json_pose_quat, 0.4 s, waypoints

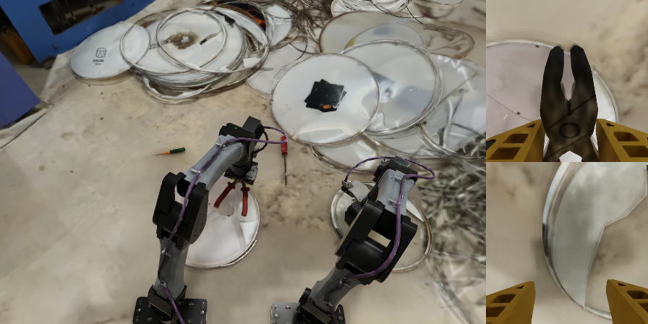R 260 -355 102, -4 6 -100, 49 -87 -7, 54. L 380 8 122, 11 -4 -99, -29 -96 0, 36. Camera -116 -5 945, 56 1 -83, 3 -100 1
{"right": {"position": [0.260, -0.355, 0.102], "rotation": [0.033, -0.967, -0.253, 0.013], "gripper": 0.054}, "left": {"position": [0.380, 0.008, 0.122], "rotation": [0.010, 0.988, -0.145, 0.058], "gripper": 0.036}}

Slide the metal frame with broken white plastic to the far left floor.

{"right": {"position": [0.258, -0.414, 0.108], "rotation": [0.017, -0.987, -0.162, 0.014], "gripper": 0.042}, "left": {"position": [0.376, -0.057, 0.095], "rotation": [0.008, 0.991, -0.120, 0.059], "gripper": 0.000}}
